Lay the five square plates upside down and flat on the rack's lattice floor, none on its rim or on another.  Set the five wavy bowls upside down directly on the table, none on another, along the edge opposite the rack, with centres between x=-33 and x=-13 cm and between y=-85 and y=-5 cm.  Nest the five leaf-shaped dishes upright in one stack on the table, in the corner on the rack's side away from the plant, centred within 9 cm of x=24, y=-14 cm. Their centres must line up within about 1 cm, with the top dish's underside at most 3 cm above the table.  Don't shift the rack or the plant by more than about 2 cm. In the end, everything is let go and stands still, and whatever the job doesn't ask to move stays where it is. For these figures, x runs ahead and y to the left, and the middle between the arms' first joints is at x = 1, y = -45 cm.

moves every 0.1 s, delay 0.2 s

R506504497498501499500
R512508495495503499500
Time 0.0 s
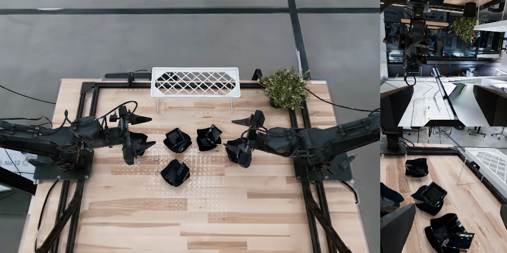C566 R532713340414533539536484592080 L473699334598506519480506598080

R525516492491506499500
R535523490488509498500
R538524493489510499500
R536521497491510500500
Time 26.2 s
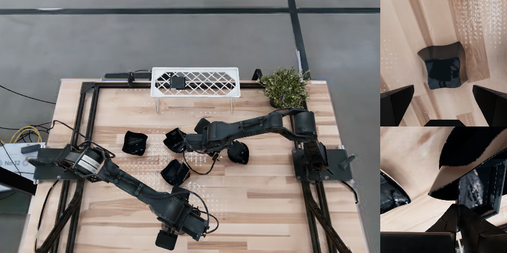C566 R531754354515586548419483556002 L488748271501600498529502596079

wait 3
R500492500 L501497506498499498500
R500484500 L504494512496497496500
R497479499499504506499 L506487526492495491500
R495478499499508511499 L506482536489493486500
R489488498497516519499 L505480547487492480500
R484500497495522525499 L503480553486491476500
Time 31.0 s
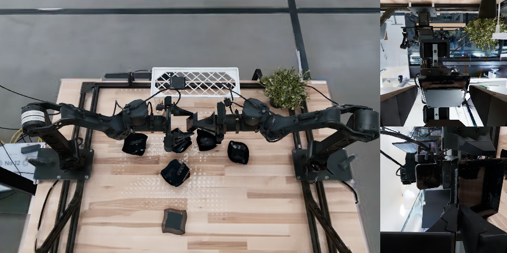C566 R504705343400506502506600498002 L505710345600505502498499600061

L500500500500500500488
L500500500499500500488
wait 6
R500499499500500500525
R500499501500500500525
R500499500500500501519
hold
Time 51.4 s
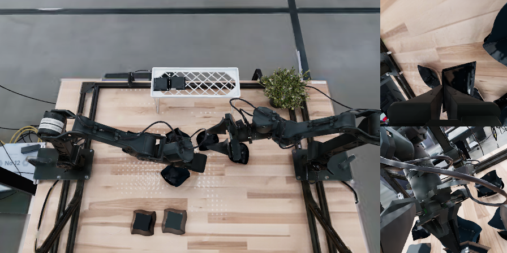C566 R514710337401512492498539592080 L512734324574567507434570528002

R502497522524502504500 L492453539485496464499
R502499514516501502500 L482450537488498465499
R501500506507501500500 L476456528493500471499
R500501502 L475464520496501477499
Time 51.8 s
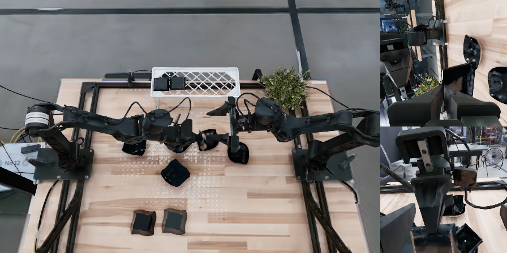C566 R515709346400509499499503600080 L511715340597524502476597505002

L481477511498501485499
L486485508499500490499
L493492503500500495499
L497498501
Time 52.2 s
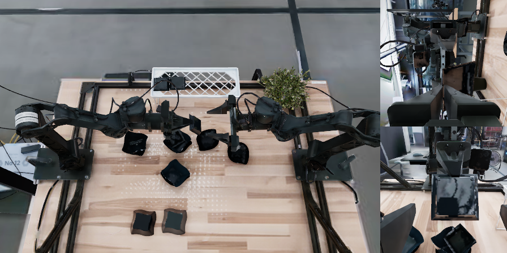C566 R515709346400509499499500600080 L503704346600500501500600500002

hold
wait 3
R493501501500499501500
R486501501500499502500
R477501502500499503500
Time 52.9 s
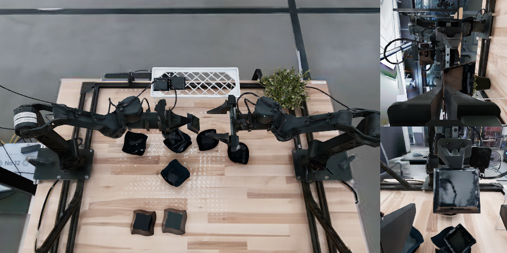C566 R514709346400509499500501600080 L502703347600499501501600500002

R471502501500499503500
R475501501
R482501500
R492500500500500500469
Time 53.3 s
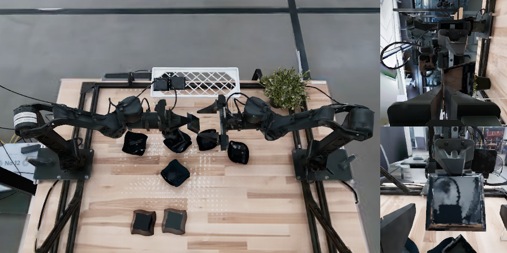C566 R504710347400505498498500600080 L502703347600499501501600500002

R498500500500500500469
R500500500500500500479
R500500500500500500489
R500500499500500500489
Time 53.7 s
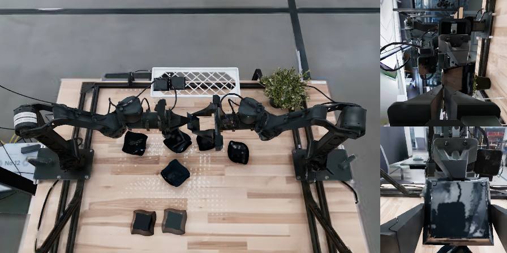C566 R502710347400505498498500600061 L502703347600499501501600500002

R500500500500500500489
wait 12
L501500500500500500525
L500499501500500500525
L500500500500500500519
hold
hold
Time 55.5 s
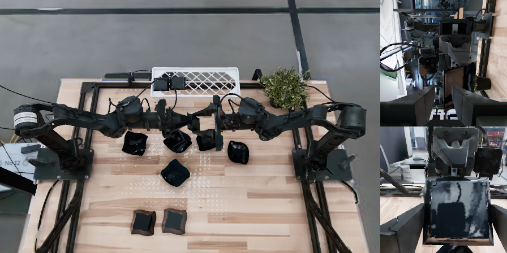C566 R502710347400505498498501600061 L503703347600499501501600500025

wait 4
R506498500 L493499500
R513499501 L486499500
R510501508501501497490 L481505500501500504500
R504503513502502494490 L480510499501501507500
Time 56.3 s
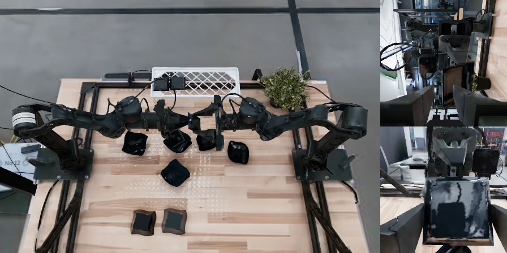C566 R504710347400505498498501600061 L500703347600499501501600500026

R488506525503503488490 L490521496502503515500
R476508533503504485490 L500527494503504522500
R471509544503504480490 L501529489505507527500
R473511550504504477490 L497529487505508528500
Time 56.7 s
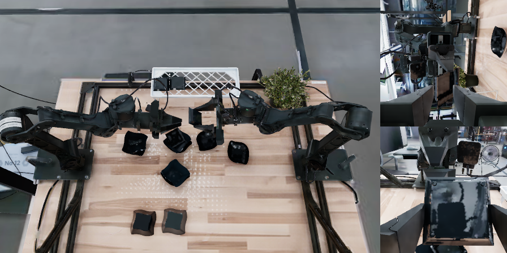C566 R501712357402520503502498600061 L496710345598518498482598503026

R481509552504504476490 L493530484505511529500
R488509549502503476490 L490532483504512531500
R498508544500501476490 L486532481503515533500
R506507542499500477490 L484533480503516534500
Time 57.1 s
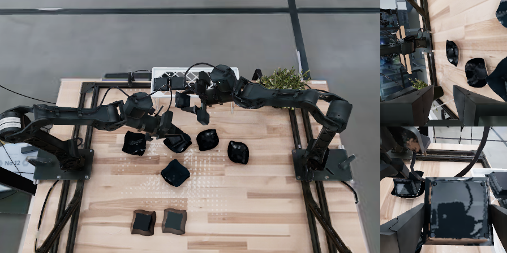C566 R493717376414550508505493600061 L493723339582556487446583514026

R516503537498499477490 L481532479502519533500
R522502533496499477490 L480530479500520533500
R526501524495498480490 L481526482499520531500
R527500518495498484490 L483521484498518527500
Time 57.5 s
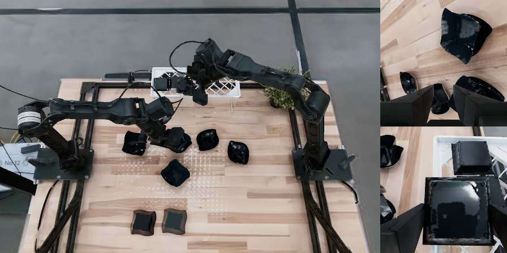C566 R498719392435575505503496600061 L486736330543586471420550532026

R519507511497498490490 L487513489498513519500
R510514505498499494490 L492508492498509512500
R503518502499499497490 L497503497499504506500
R501517500
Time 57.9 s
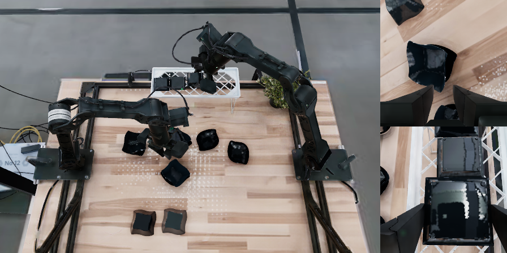C566 R506722397447585500500501600061 L480743325510592463416528547026

R500510500500500500514
R500503500501500500511
R500499500501500500508
hold
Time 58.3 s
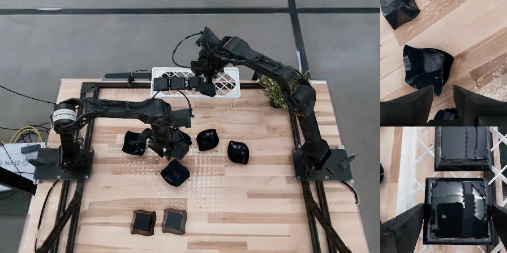C566 R507726397448586499500501600071 L480743325508592463417527548026

hold
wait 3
R503492501
R504484501
R507472495500500501510
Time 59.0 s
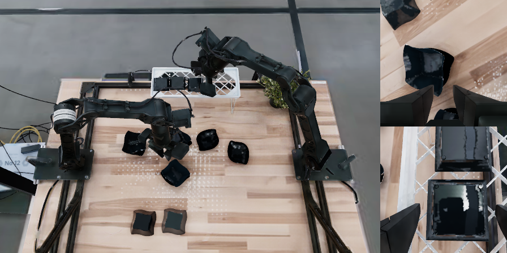C566 R507726397449586499500501600071 L480743325508592463417527548026

R508465487500499501510
R506468469502499502506
R504475454504500504500
R506487440504500506500
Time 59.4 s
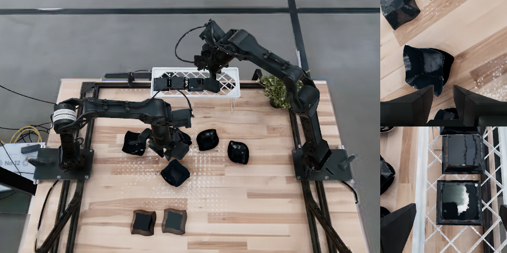C566 R510713392447585500499500600079 L480743325508592463417527548026

R511492435503500507500
R509506432503499508500
R504516433502500510500
R497530436500500512500
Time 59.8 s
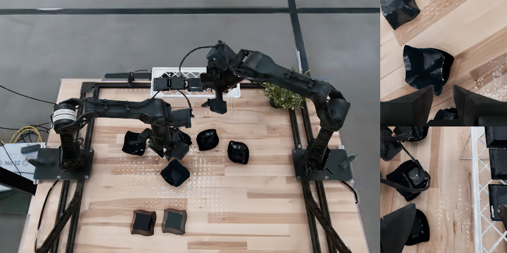C566 R512709366439579504499494600079 L480743325508592463417527548026

R492535440499500513500
R492538443497500513500
R493536444496499513500
R497530452495499512500
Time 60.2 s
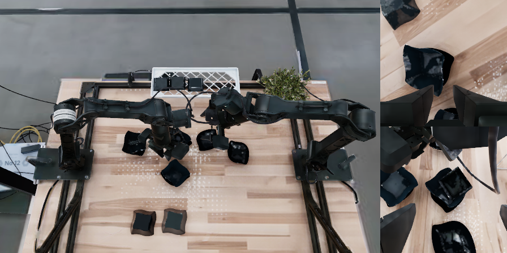C566 R510722341427568504500494600079 L480743325508592463417527548026

R500525459495500510500
R502517473496500507500
R503511481497500505500
R502506492
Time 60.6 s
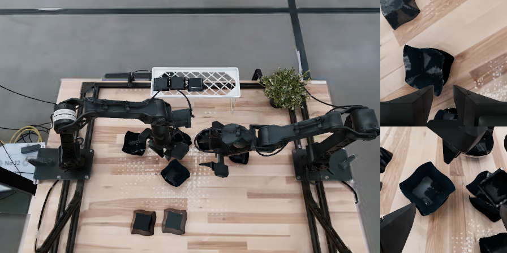C566 R509732324417556500500500600079 L480743325508592463417526548026

R501503497
hold
hold
hold
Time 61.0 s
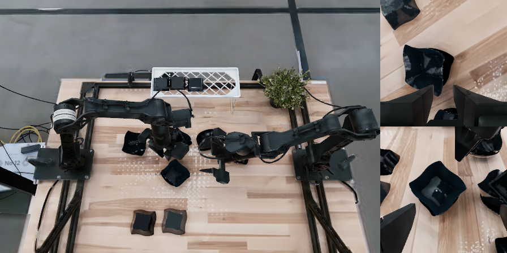C566 R509733322416554499500502600079 L480743325508592463417526548026

hold
L501507497500501499500
L503513496
L505521492501500499500
L505527490
L503523492
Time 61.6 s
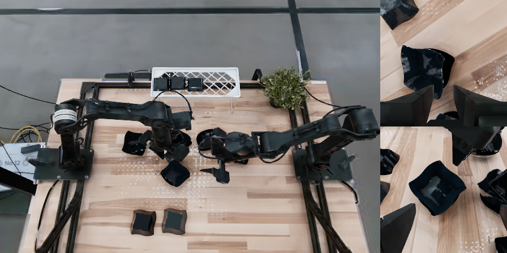C566 R509733322416554499500502600079 L481747323508593463417527549026

L501517493
L501507496500500499474
L500503499500501499474
L500500500500501500485
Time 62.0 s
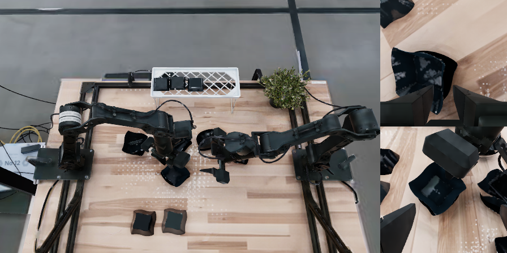C566 R509733322416554499500502600079 L482755320509593464417527549015

hold
hold
hold
hold
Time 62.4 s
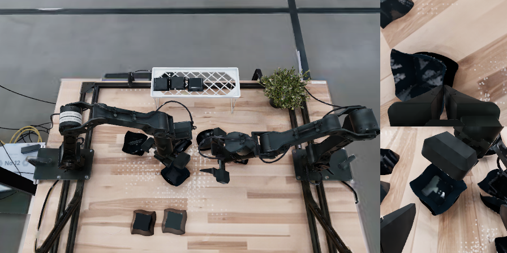C566 R509733322416554499500502600079 L482755321509593464417527549001

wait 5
R501495500500500501500 L500493499
R502489501499500503500 L500486500
R506476501500500508500 L502477500501504496499
R510467501500500511500 L504474500503507493499
R514459501500500514500 L509480501507516486499
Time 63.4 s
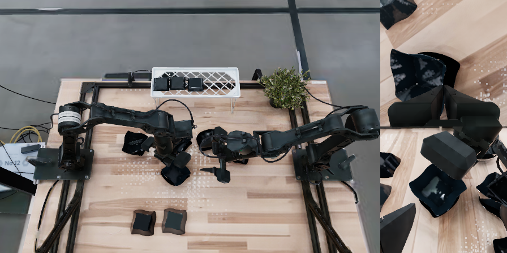C566 R510729323414550499500502600079 L482750321509593464418528550001

R516456502500500515500 L513489502510522481499
R516461502500500514500 L516494502513527478499
R515468502500500512500 L517494502514528477499
R511479501500500508500 L517493501516529477499
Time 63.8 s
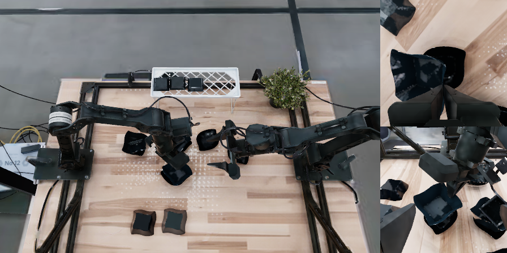C566 R516712323405532499499502600079 L487744321522593470444537574001

R507486501500501505500 L517491502517529477499
R504493500 L517489501519528477499
R502498501 L516488501520527478499
L516485501521526478499
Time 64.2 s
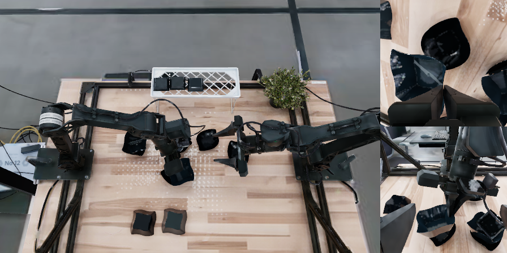C566 R519705323403524499500502600079 L494740321541588478490528595001

L515483501522525478499
L514481500524524479499
L514479500526523479499
L512477500527521479499
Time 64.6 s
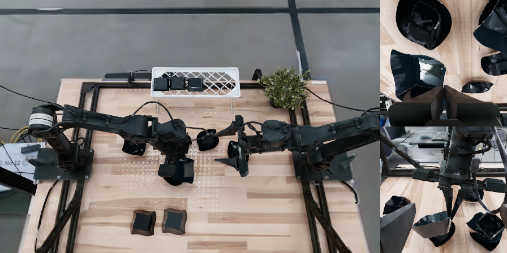C566 R519705323403524499500502600079 L500734321560579484530496595001

L511476500528520479499
L509474499529519480499
L507472499530518480499
L504470500531515480499
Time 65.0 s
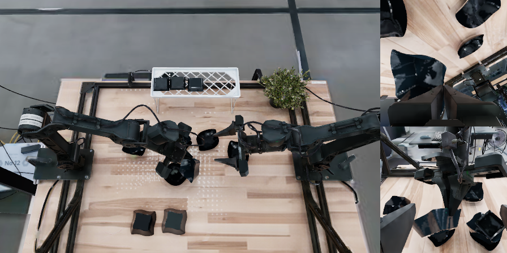C566 R519705323403524499500502600079 L504725320577563491549451572001

L503469500532514480499
L500468498534512481499
L499467499534510480499
L496469499531507482499
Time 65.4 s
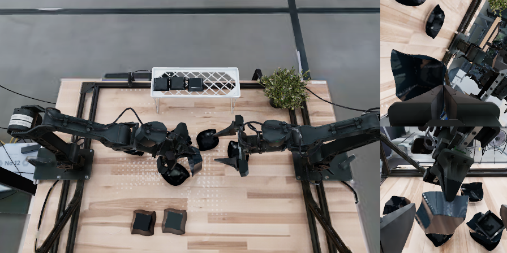C566 R519705323403524500500502600079 L506713320590543496542415532001

L495472500528504484499
L495479499520503489499
L496486500513501493499
L498494501506500497499
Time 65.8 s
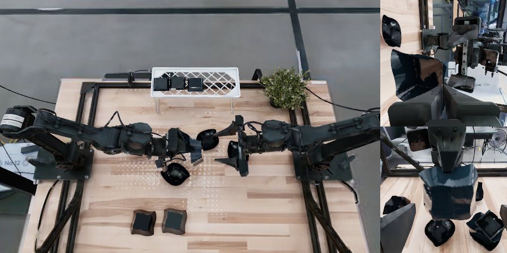C566 R519705323403524500500502600079 L505703319597523501523403492001

L499498500
hold
hold
hold
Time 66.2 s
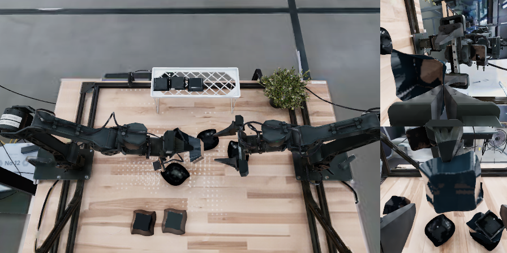C566 R519705323403524500500502600079 L504701319598521501520403487001

hold
R493502499499499501500
R485503499
R477505499500499502500
R471507499
R475506499
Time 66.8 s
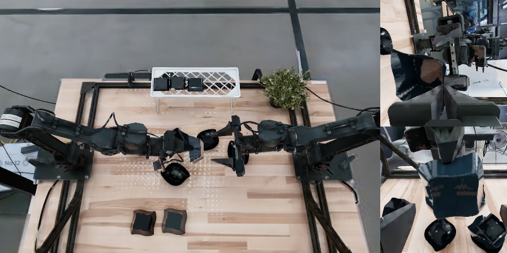C566 R514706323403523499499502600079 L504701319598521501521403487001

R482504500
R491502500500500501477
R497501499500500501477
R500500500500500500485
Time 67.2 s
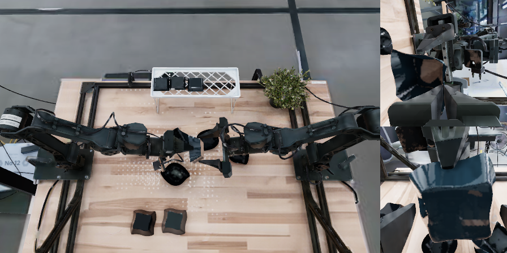C566 R506708323402522499499502600072 L504701319598520501520403487001

R501501500500500499488
R500500500500500500488
R500500500500500500488
hold
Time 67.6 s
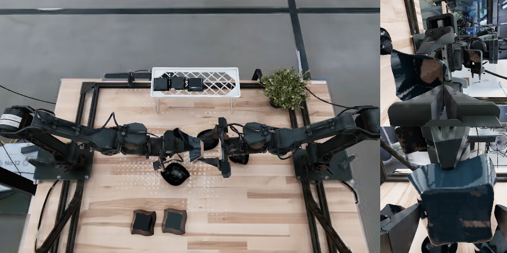C566 R506708323402522499499502600069 L504701319598520501520403487001

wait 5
L500500500500500500521
L500501500500500500521
L500500501500500500516
hold
hold
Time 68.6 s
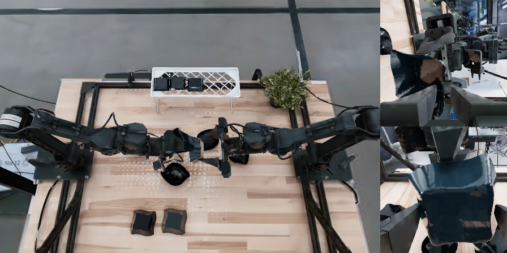C566 R507708323402522499499502600069 L504701319598520501520403487021

hold
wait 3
R506499500 L492499500
R513497500 L485497499
R513501495498499496490 L478503500503500504500
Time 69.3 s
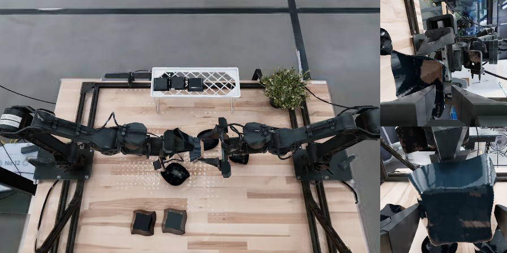C566 R507708323402522499499502600069 L503701320598520501520403487021

R509505491496498493490 L475510501506500507500
R497514481493497487490 L480528505515501517500
R487522475491497481490 L486543507522503524500
R484531463489498474490 L485550509525506529500
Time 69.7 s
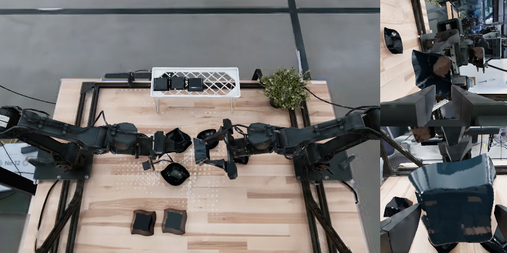C566 R510710319405530495497507600069 L495705320595530502530407479021

R485539456489499468490 L481552511526507531500
R492542449490499465490 L475548511525511532500
R499542450492501464490 L470545511524513533500
R511541450496504463490 L465538510522515533500
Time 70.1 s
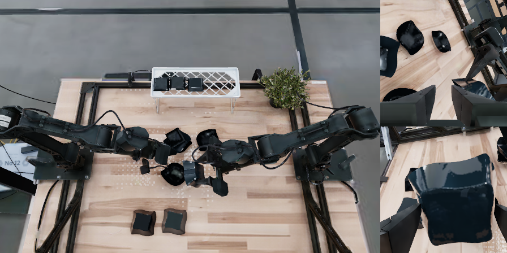C566 R505725303425565486501523597069 L486725325575565510559441446021

R519540450499505463490 L461534510521516533500
R528536455503507464490 L457528512519518534500
R533533459506507465490 L454523511516520534500
R532528469508506472490 L456515510513519531500
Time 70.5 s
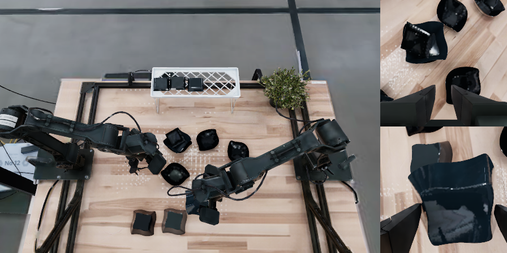C566 R512742283466593487519521596069 L469738329542589518560488421021

R528524476509505478490 L459510509510518529500
R517525487506503488490 L471505507506513521500
R508527494503502495490 L480502504504509514500
R501524500 L491500502502504506500
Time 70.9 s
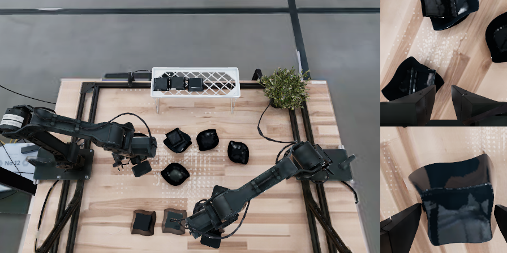C566 R524752272497600498530503595069 L453742333510596524536519409021

R501518500 L497500501
R500509500500500500514
R500505501500500499512
R500500500500500500510
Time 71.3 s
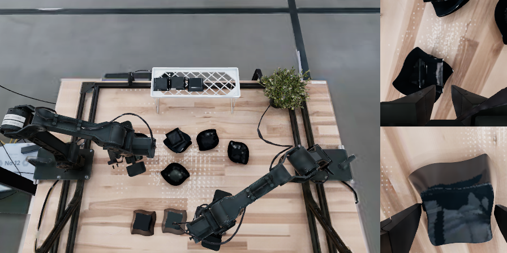C566 R524760272497600499531502595070 L451742334506596526533523408021

hold
hold
hold
hold
